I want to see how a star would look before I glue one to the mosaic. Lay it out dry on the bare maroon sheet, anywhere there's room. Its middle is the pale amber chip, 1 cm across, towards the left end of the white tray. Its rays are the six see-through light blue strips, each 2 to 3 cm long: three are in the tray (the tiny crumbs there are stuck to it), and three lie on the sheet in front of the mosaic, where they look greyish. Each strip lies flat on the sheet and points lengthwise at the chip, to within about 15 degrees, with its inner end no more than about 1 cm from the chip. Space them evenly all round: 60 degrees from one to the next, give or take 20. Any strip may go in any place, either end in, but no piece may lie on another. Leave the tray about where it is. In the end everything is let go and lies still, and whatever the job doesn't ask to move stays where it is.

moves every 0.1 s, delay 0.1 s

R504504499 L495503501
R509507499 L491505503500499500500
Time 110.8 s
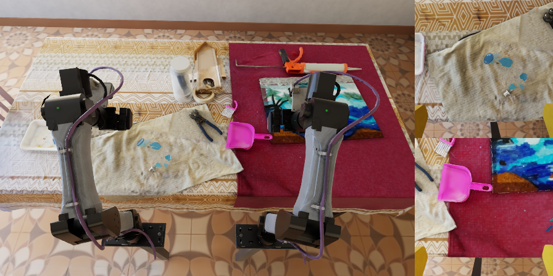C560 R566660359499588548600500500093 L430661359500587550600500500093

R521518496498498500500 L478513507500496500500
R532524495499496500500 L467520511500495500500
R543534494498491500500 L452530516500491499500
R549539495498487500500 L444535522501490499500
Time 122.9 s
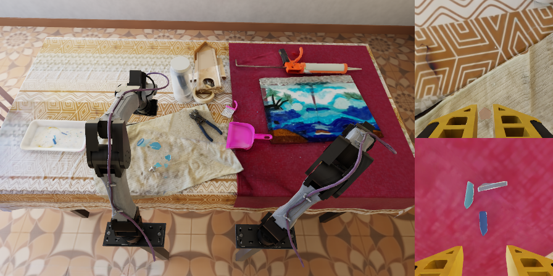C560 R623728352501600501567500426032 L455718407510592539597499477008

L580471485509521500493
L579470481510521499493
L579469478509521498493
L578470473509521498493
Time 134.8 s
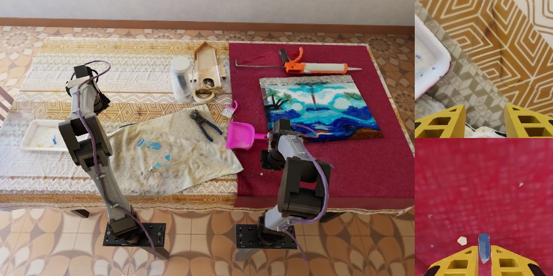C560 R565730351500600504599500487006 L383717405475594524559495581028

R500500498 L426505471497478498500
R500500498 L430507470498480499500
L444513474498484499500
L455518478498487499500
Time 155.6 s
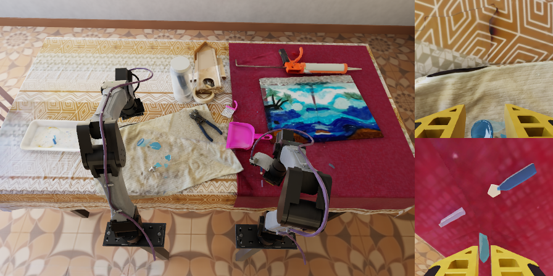C560 R566732341501600502557498582006 L421714402491595529594499533028

R500491509505501499495 L421493516508500502500
R501494507503501500495 L420498510506500502500
R500497504 L420497507506501502500
R501497504 L419497502506501502500
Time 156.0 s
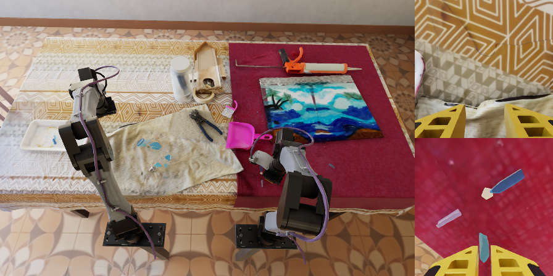C560 R566731342502600505557495582006 L394715402487595530592500539028

R501497504 L420498497505501502500
R501497504 L421501492505501502500
R500498503 L422504489504501501500
L427508487504502501500
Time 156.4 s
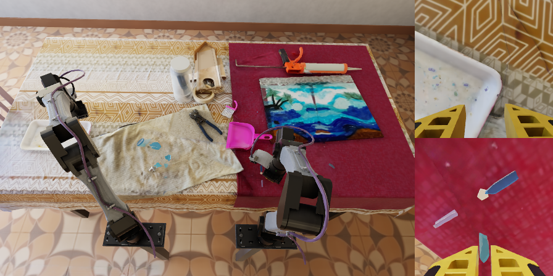C560 R566730344502600507557494582006 L363718396484594530590501545028

L431510486504502501500
L445517487504503501500
L454521491504503501500
L469524499504504501500
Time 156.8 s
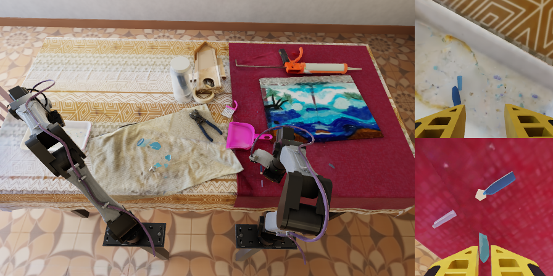C560 R566730344502600507557493582006 L345725387484595528588501547028

L475523507506504502500
L483515513507504503500
L485507516508504504500
L488501517508503504500
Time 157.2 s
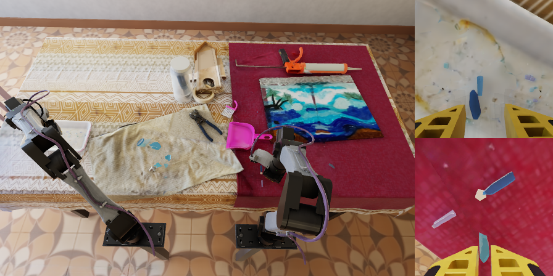C560 R566730344502600507557493582006 L342732386485595527589501545028

L490499515507502504500
L491498513507502503500
L491498513507502503500
L492498512506502502500
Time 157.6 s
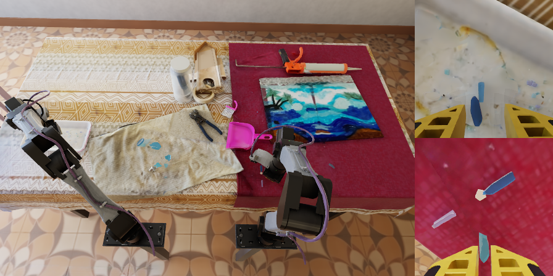C560 R566730344502600507557493582006 L341732387485595528590501545028

L492498512506502502500
L493499510505501502500
L493497508504501502500
L494494506503500502500
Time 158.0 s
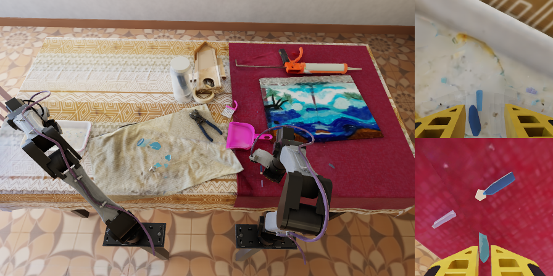C560 R566730344502600507557493582006 L341733389485594531590500543028

L495494503502500502500
L498497501
hold
hold
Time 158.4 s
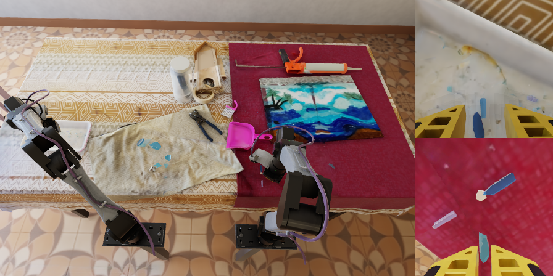C560 R566730344502600507557494582006 L339732390483593534590501543028

hold
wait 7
R499502500 L500503498500500500490
R498505501499501500495 L500507498499500499490
R497508502498501500495 L499510498499500499494
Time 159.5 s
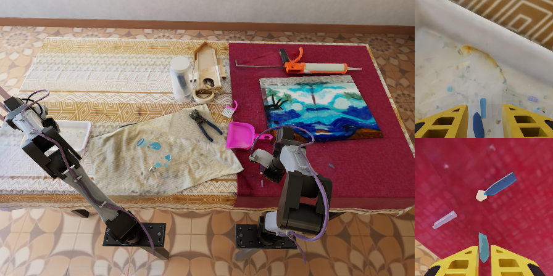C560 R566731343501600506558495581006 L339732390483593533590501543019

R496510503498501500495 L498513499
R497510505498501500495 L498516499
R498510507499501500495 L498519499
R499510508 L500521498498500498500
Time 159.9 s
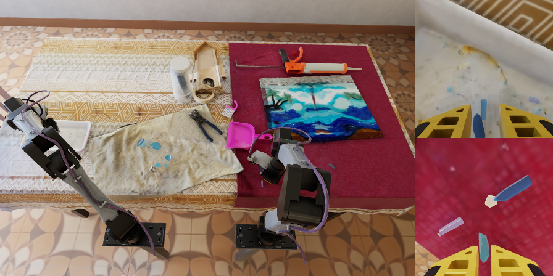C560 R564734342500600499559501581006 L339733390483592534590501543018

R500510509501500499495 L500521498498500498500
R500509509 L500517498
R500508508501500499495 L500512499
R501505508 L499510499
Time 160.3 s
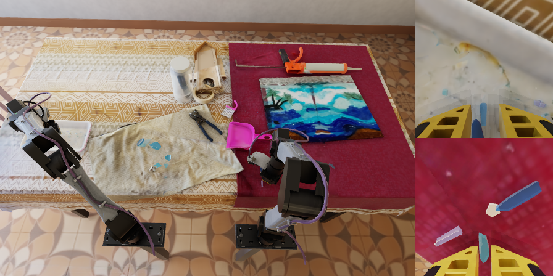C560 R564737342500600496560503580006 L339736390484593533590500543018

R501502508503499499495 L499510499
R501501508504499499495 L500510499
R501500508504499499495 L500508498
R501500508504499499495 L500506498
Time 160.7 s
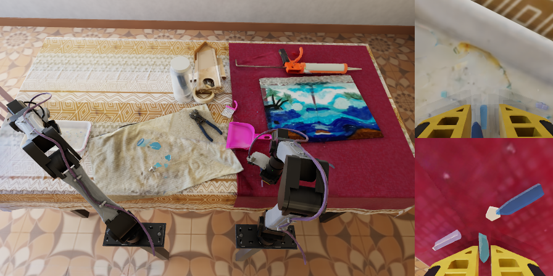C560 R564737343500600496560503580006 L339737390484593533590500543018

R501501506503499499495 L500503498
R501500504 L500502499
hold
hold
